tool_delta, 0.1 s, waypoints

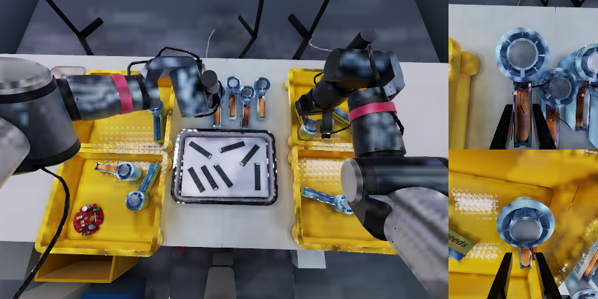R 293 569 306, -1 100 9, -100 0 -9, 33. L -80 567 351, 1 90 43, 100 0 -1, 26. Camera 622, 0 96 28, 100 0 0

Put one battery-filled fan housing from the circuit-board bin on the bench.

R501502520500500499499 L489499519501500499474
